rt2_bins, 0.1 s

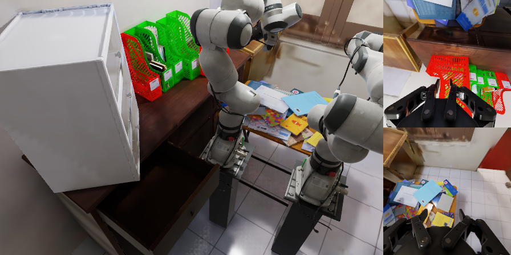R 349 -270 384, 46 3 -89, 1 -100 -3, 89. L 407 346 391, 15 76 -64, -99 8 -13, 33. Camera -854 -80 1047, 61 37 -70, 48 -87 -4

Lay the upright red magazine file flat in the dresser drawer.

0 128 128 128 128 128 128 0 146 141 125 137 132 131 164
